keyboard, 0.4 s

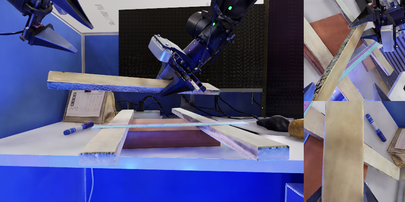R 21 -10 434, -71 66 23, -34 -61 72, 37. L -145 -111 348, 72 58 38, 69 -49 -54, 68. Camera 125, 0 5 100, 100 0 0

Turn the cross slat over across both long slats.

R> f14 w17 k13 e7 l4 x37 L> a17 r9 w10 i10 q2 j12
